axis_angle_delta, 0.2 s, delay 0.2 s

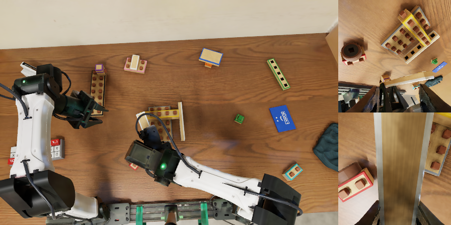R 204 48 129, 41 17 -90, 35 -94 -1, 31. L 309 211 224, 5 -55 -84, 75 -53 39, 40. Camera 48 -5 911, 35 0 -94, -4 -100 -1

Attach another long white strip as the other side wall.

right position: 6.8 2.9 2.8; rotation: 0.18 -0.98 -0.06 12.2; gripper: 0.0
left position: 3.1 0.7 -0.1; rotation: -0.44 0.46 0.77 16.3; gripper: 3.9
